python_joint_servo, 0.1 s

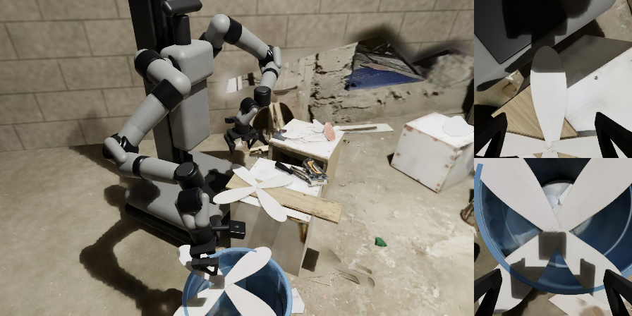R joints 15 55 26 -120 -17 61 -80, 434 -453 404, 23 13 -96, 48 -87 0, 89. L joints -49 41 -76 -125 -45 -47 -83, 260 16 437, -8 6 -100, 54 84 1, 77. Torso joints 200. Base. Camera 723 -850 1064, -40 72 -56, 87 49 0
right.servo_j([0.270, 0.959, 0.450, -2.088, -0.302, 1.068, -1.392])
right.gripper.move(0.089)
left.servo_j([-0.849, 0.719, -1.329, -2.177, -0.784, -0.815, -1.455])
left.gripper.move(0.077)
torso.move(0.200)
base.move(0.000, 0.000, 0.000)

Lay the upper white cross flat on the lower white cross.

right.servo_j([0.266, 0.960, 0.443, -2.082, -0.300, 1.069, -1.382])
left.servo_j([-0.849, 0.716, -1.330, -2.172, -0.789, -0.813, -1.449])
left.gripper.move(0.078)
